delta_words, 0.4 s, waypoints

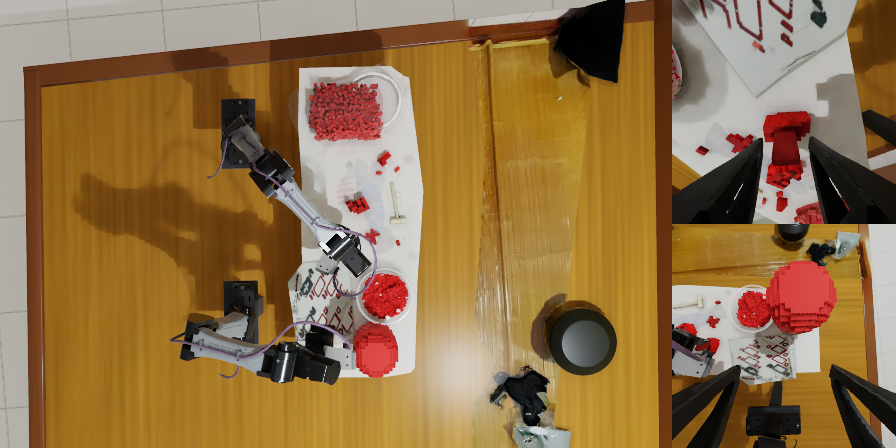R -66 1704 -324, 46 89 0, 0 0 -100, 90. L -58 1918 -56, -2 100 -2, -91 -2 42, 46. Camera 1996, -4 100 0, 100 4 0

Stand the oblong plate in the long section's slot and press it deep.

R right 0 L right 5 up 5 away 4 ccw 1 tipright 1 close 1
